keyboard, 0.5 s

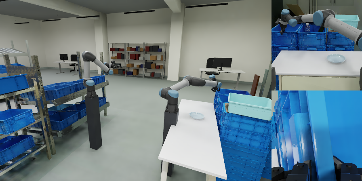R 1244 673 2132, 45 89 12, 80 -34 -49, 10. L -235 314 2291, 92 11 -36, -37 1 -93, 85. Camera 863, 0 29 96, 100 0 0

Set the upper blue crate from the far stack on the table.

R> a1 r17 w4 x10
